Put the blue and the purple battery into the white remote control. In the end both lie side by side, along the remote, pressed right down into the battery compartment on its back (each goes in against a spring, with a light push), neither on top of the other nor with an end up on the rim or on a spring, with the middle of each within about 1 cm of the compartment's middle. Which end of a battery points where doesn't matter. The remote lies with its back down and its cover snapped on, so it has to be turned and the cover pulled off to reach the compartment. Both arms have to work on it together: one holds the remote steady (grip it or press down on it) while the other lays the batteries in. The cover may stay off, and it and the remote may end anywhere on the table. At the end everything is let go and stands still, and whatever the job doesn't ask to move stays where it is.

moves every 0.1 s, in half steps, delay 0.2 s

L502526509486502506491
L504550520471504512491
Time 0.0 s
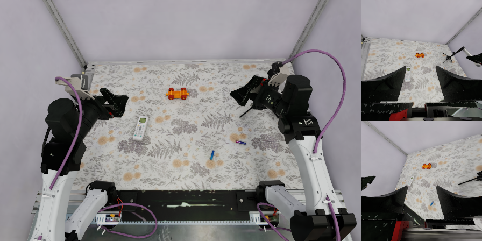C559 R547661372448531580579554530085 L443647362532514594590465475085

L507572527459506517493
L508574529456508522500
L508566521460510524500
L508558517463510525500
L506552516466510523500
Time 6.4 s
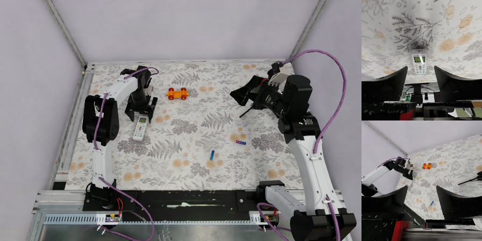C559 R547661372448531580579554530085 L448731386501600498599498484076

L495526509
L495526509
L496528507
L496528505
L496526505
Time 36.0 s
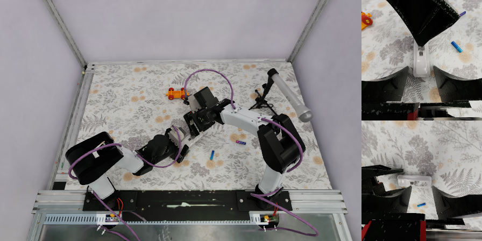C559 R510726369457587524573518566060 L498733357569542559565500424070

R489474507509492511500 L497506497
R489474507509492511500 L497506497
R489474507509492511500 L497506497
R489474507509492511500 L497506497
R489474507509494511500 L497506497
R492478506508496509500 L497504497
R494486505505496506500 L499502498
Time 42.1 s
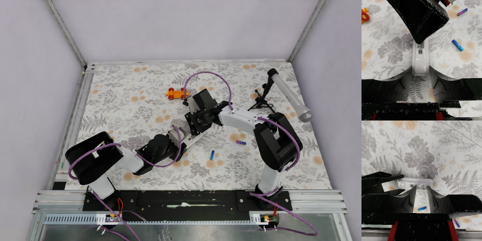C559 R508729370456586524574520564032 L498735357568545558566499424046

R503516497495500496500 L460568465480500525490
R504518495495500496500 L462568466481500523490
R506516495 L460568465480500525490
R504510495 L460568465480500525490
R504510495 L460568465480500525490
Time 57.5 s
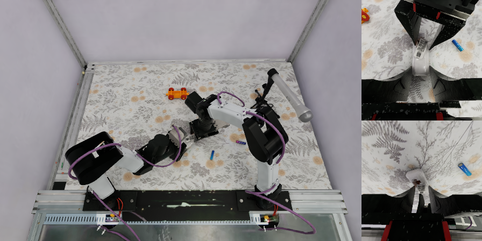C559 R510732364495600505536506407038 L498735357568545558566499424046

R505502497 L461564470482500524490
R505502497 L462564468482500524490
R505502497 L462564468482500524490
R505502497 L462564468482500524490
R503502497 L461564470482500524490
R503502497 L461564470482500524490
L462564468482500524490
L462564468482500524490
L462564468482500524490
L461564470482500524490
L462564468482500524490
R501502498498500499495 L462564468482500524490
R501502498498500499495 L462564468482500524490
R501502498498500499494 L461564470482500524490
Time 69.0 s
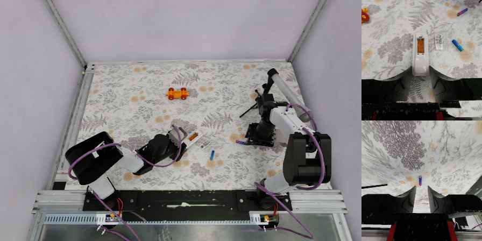C559 R567729356498600498478497402033 L498735357568545558566499424046

R501516504 L461564470482500524490
R501512504 L462564468482500524490
R501508504 L462564468482500524490
R501504502 L462564468482500524490
L461564470482500524490
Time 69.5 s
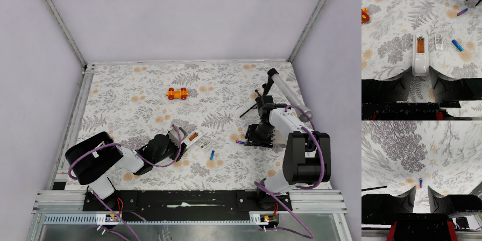C559 R567731357498600499478498402033 L498735357568545558566499424046

L461564470482500524490
L461564470482500524490
L462564468482500524490
L462564468482500524490
L462564468482500524490
L462564468482500524490
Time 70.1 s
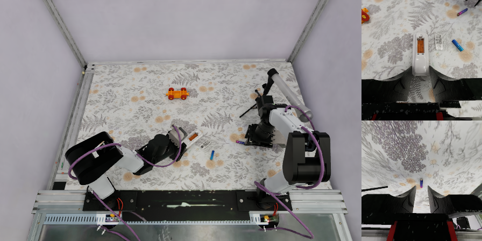C559 R567731357498600499477498403033 L498735357568545558566499424046

L462564468482500524490
L461564470482500524490
L461564470482500524490
R500506500 L461564470482500524490
R502514501 L462564468482500524490
R504518501500498500500 L462564468482500524490
R503520503 L462564468482500524490
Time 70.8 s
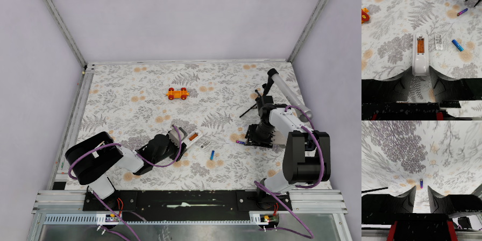C559 R567732357498600498475498403033 L498735357568545558566499424046

R503518505 L462564468482500524490
R501516504504496499500 L462564468482500524490
R501516504504494499500 L462564468482500524490
R501514504504494499500 L461564470482500524490
R500512506502496501500 L461564470482500524490
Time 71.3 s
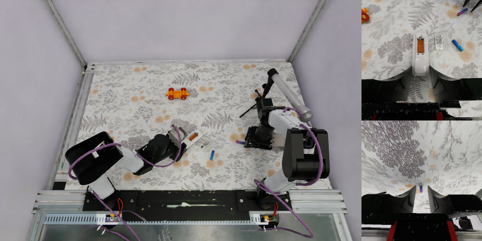C559 R568736356498600497475497403033 L498735357568545558566499424046

R499512504 L461564470482500524490
R499510502498496499500 L462564468482500524490
R500510500 L462564468482500524490
R499512498496494501500 L462564468482500524490
R499516496496494501500 L461564470482500524490
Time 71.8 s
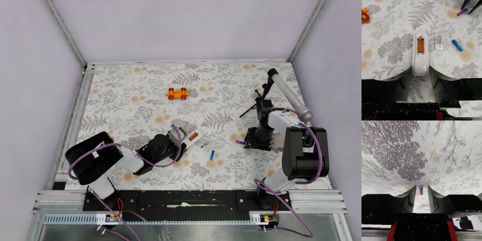C559 R568738356498600498474497403033 L498735357568545558566499424046

R499516496496494501500 L462564468482500524490
R499516496496494499500 L462564468482500524490
R499516496496494499500 L462564468482500524490
R499516496496494499500 L461564470482500524490
R499516496496494499500 L461564470482500524490
R499516496496494499500 L462564468482500524490
R499516496496494499500 L462564468482500524490
R499516496496494499500 L462564468482500524490
R499512498499494498468 L461564470482500524490
R500506500501494498468 L461564470482500524490
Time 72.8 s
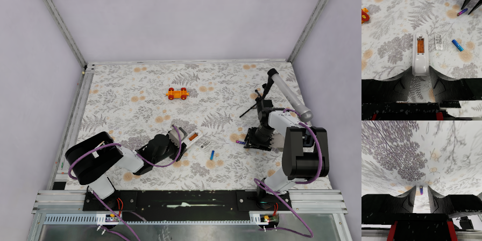C559 R568738356497600497474497404033 L498735357568545558566499424046

R499506496499494498478 L462564468482500524490
R499506489495494496491 L462564468482500524490
R499506489495494496491 L462564468482500524490
R499506489494494498491 L461564470482500524490
R501506490494494498491 L461564470482500524490
R501506490497494497491 L462564468482500524490
R499506489497494497491 L462564468482500524490
R499506489494494498491 L462564468482500524490
R500498487494494498491 L461564470482500524490
R500492487492494498491 L462564468482500524490
R500470487492494498491 L462564468482500524490
R500450487490494497491 L462564468482500524490
R500422492492494498491 L461564470482500524490
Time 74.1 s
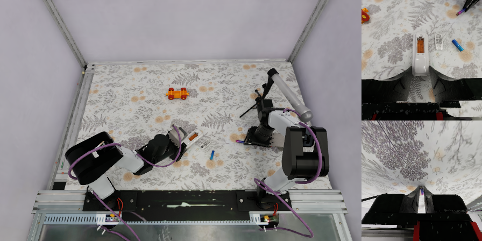C559 R568738357497600499474498404010 L498735357568545558566499424046

R499400502499494498491 L461564470482500524490
R485402502502486494491 L462564468482500524490
R471412498502480492491 L462564468482500524490
R446440499504466487491 L462564468482500524490
R428460504505456483491 L461564470482500524490
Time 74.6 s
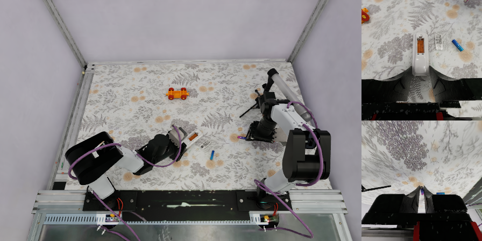C559 R567727358497600497475496403010 L498735357568545558566499424046

R419472512508452479491 L461564470482500524490
R418478522509452478491 L461564470482500524490
R450484521508470481491 L462564468482500524490
R451486523508470479491 L462564468482500524490
R447484524510466480491 L462564468482500524490
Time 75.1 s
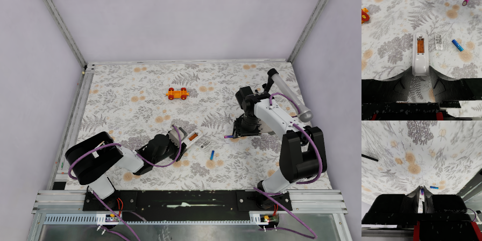C559 R551722359504600499504499400010 L498735357568545558566499424046

R457482525511472483491 L462564468482500524490
R443484525511466483491 L462564468482500524490
R443484525512462481491 L462564468482500524490
R454482528513468483491 L461564470482500524490
R443482525514462481491 L461564470482500524490
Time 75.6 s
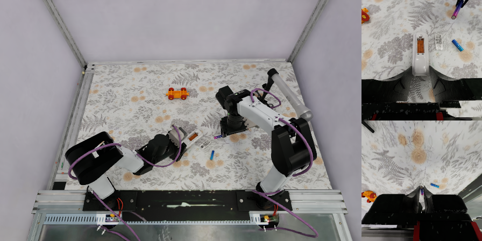C559 R541723361512599503521501402010 L498735357568545558566499424046

R441482524512458481491 L461564470482500524490
R455480526513466483491 L462564468482500524490
R442482527511460483491 L462564468482500524490
R444484521512458481491 L462564468482500524490
R453480526511464483491 L462564468482500524490
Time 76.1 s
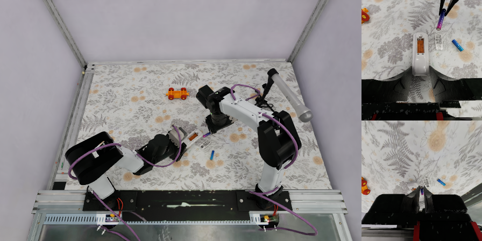C559 R528723365517598511541503409010 L498735357568545558566499424046

R450482523511462483491 L461564470482500524490
R459482517511464483492 L461564470482500524490
R458480521511466483491 L461564470482500524490
R468480518511470484492 L462564468482500524490
R477486514508476486492 L462564468482500524490
